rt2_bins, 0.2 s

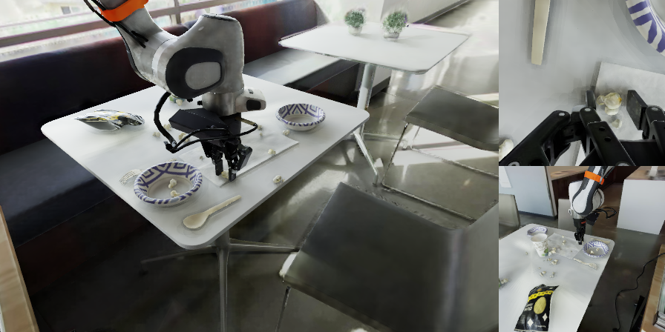R 559 -9 15, -2 1 -100, -26 97 1, 37. Camera 218 -531 473, 51 64 -58, 78 -63 -2

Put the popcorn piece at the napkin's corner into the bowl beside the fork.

0 128 128 128 128 127 128 149
